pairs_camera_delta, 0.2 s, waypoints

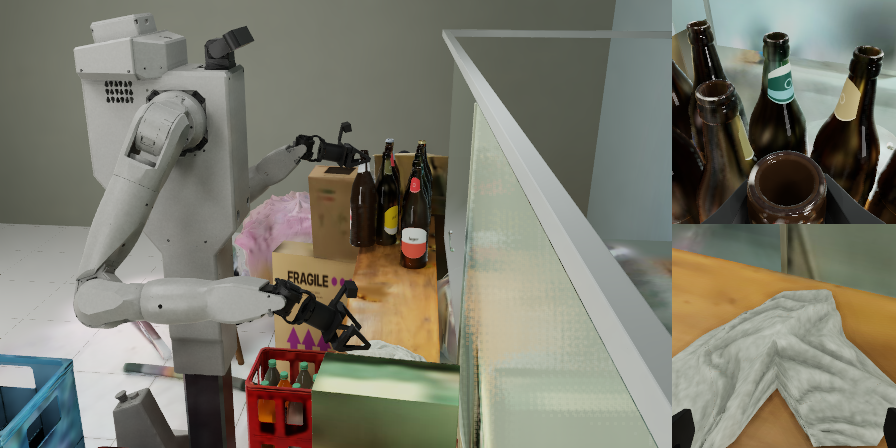R 57 259 1554, 83 45 34, 19 34 -92, 89. L 97 -213 2188, 95 14 27, 22 34 -92, 31. Camera 867, 0 -94 -34

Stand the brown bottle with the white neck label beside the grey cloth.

R: position x=+0 y=+0 z=+0 rotation rx=+0.0 ry=+0.0 rz=+0.1 grip=+1 | L: position x=+0 y=-12 z=-4 rotation rx=+0.4 ry=+0.2 rz=-2.1 grip=-31
